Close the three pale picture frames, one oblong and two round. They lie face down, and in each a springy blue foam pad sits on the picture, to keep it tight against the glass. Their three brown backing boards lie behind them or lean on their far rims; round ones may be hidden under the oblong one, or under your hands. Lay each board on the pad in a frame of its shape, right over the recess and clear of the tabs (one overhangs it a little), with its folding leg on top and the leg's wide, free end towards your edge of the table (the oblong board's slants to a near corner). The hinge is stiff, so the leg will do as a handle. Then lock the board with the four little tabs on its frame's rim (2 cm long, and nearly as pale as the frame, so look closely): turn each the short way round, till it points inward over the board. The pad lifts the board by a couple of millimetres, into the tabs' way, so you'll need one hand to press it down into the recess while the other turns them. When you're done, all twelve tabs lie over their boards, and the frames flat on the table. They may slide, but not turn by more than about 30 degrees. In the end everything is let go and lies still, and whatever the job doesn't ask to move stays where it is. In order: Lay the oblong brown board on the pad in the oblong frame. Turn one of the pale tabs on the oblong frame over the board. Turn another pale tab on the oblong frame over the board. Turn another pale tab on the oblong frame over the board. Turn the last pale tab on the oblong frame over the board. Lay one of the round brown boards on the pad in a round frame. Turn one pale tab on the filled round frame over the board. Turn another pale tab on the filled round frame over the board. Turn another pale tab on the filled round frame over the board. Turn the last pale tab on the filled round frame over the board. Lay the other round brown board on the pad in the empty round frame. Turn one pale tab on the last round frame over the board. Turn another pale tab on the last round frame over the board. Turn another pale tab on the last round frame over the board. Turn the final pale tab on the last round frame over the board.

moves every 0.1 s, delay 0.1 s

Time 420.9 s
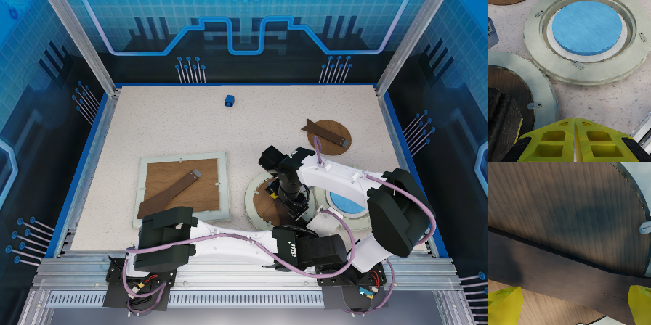C560 R532700329501600496562497422074 L553684307550563559574504433000

R526488538503515499500 L510496499500503496500
R526491537502515498500 L508497499500503496500
R526493534501515498500 L506498499500502497500
R526493535501515498500 L504499500
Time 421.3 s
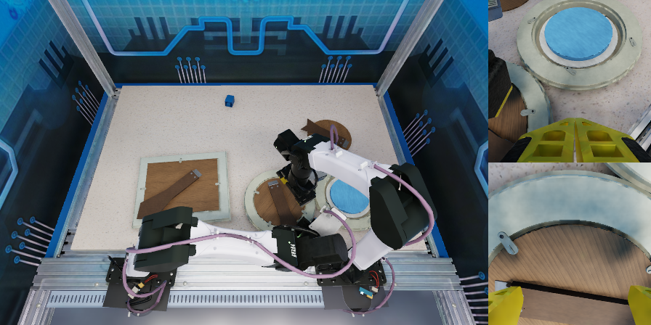C560 R539699340499600498547499412074 L554683306554561558572503431000

R526492536501516498500 L502499500
R525492534501515498500
R526492534501516498500
R527492533500518499500
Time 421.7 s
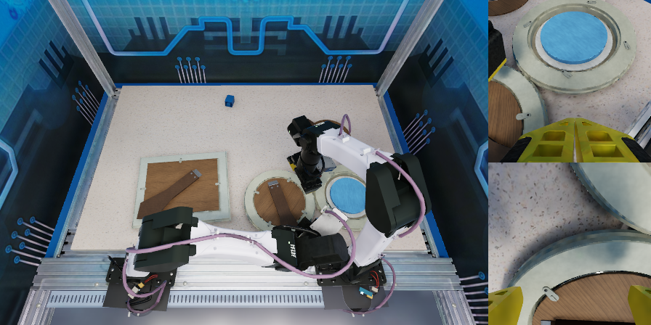C560 R546699350498600499534500406074 L555683306555560558571502430000

R526492532500517499500
R527492532500518499500
R527493532499519499500
R525493530499518499500
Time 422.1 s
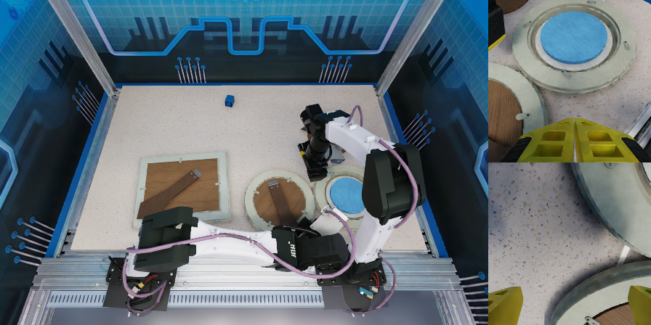C560 R554699362498600501515501401074 L555683306555560558571502430000

R526494531499519500500
R526493530498519500500
R524493528498518500500
R526493529498519500500
